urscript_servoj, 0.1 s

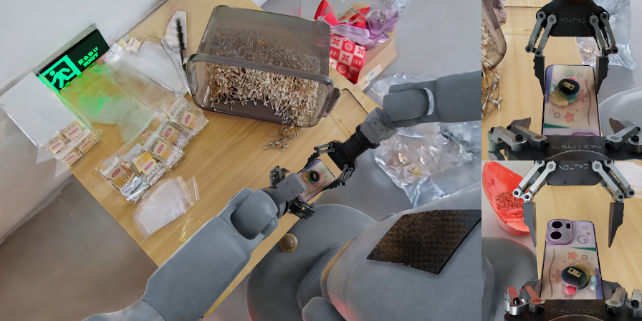R joints -72 30 -9 100 11 4 -34, 221 -145 61, 13 70 -71, 98 -18 0, 75. L joints 3 -60 82 -101 -37 27 11, 230 -99 76, -10 -56 -82, -99 17 0, 100. Camera 220 135 994, 18 -19 -97, -71 -70 0
servoj([-1.2570, 0.5168, -0.1495, 1.7394, 0.1842, 0.0652, -0.5927]) # right
rq_move(65) # right
servoj([0.0479, -1.0446, 1.4272, -1.7635, -0.6456, 0.4629, 0.1915]) # left
rq_move(3) # left

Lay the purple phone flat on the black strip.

rq_move(108) # right
servoj([0.0599, -1.0574, 1.4306, -1.7456, -0.6431, 0.4539, 0.1857]) # left
rq_move(1) # left
